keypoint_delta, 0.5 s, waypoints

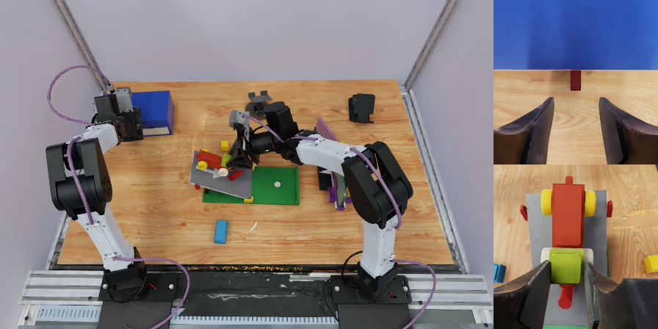R -67 822 525, -94 34 1, 5 11 99, 32. L -388 888 674, -4 70 72, 100 0 5, 41. Camera 958, -2 85 52, 100 2 0

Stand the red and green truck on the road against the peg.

R493517494502507535499498473 L500500500496500500504500500
